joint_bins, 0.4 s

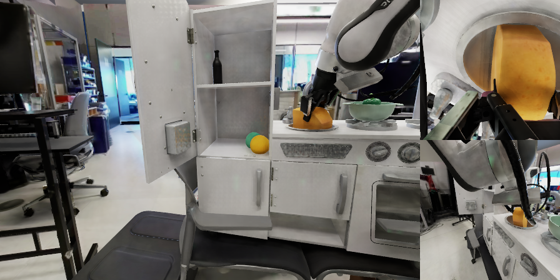R joints -23 38 14 -96 -34 161 5, 782 -140 41, 47 -14 -87, -11 97 -21, 48. Camera 230 390 130, 93 -29 -23, -30 -95 -4

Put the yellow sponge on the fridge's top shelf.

121 111 134 114 134 129 124 21
